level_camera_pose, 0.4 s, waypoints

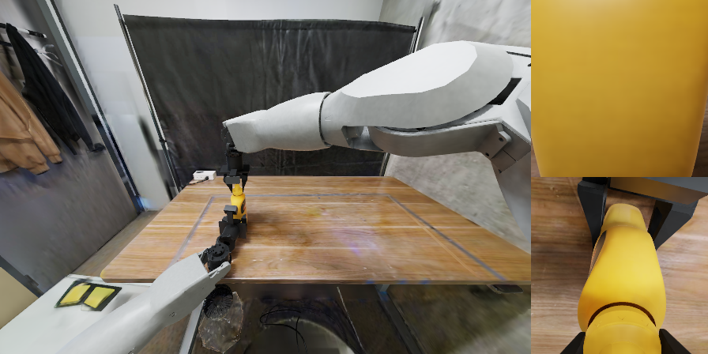R -110 299 504, 0 100 1, -100 0 -8, 40. L -110 426 497, 13 7 99, 99 0 -13, 47. Base. Camera 483, 0 44 90, 100 0 0
R473575376500600501400500492040 L472607374513507599599500487047 B500500500

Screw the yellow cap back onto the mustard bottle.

R473577376500600501400500509000 L472610374513511599599500487004
